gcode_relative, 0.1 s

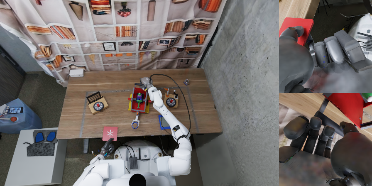R 724 -40 184, 27 22 -94, -96 18 -24, 17, tips -45 -145 237, -44 -172 236, -11 -127 173, 11 -126 167, 23 -134 140. L 296 217 0, 67 -74 0, 0 0 -100, 2, tips -63 158 215, -65 168 216, -32 149 128, -13 151 125, 2 165 111. Camera -94 9 1419, 51 -2 -86, -4 -100 0

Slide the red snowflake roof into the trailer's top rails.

T1 G91 G1 X0.0 Y0.0 Z0.0 A0.0 B0.0 C0.0 S0.0
T2 G91 G1 X0.5 Y-0.4 Z3.2 A0.0 B-0.1 C-0.1 S0.0
